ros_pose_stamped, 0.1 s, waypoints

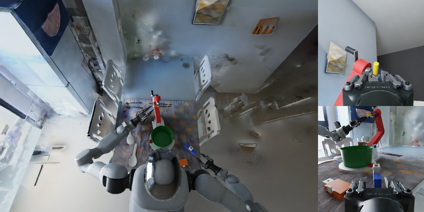R 239 -317 78, 67 72 -18, 73 -68 -3, 45. L 534 79 302, 50 -75 43, -82 -57 -2, 31. Camera -87 26 1425, 50 -1 -87, 3 -100 2
right_pose: {position: {x: 0.2394, y: -0.3170, z: 0.0776}, orientation: {x: -0.707, y: -0.297, z: -0.584, w: 0.267}}
right_gripper: {position: 0.0453}
left_pose: {position: {x: 0.5335, y: 0.0794, z: 0.3016}, orientation: {x: 0.467, y: -0.257, z: 0.752, w: 0.387}}
left_gripper: {position: 0.0310}

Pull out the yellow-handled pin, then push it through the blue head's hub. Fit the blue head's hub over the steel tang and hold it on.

right_pose: {position: {x: 0.2383, y: -0.3260, z: 0.0630}, orientation: {x: -0.699, y: -0.305, z: -0.591, w: 0.264}}
right_gripper: {position: 0.0457}
left_pose: {position: {x: 0.5329, y: 0.0786, z: 0.3037}, orientation: {x: 0.452, y: -0.254, z: 0.762, w: 0.388}}
left_gripper: {position: 0.0317}
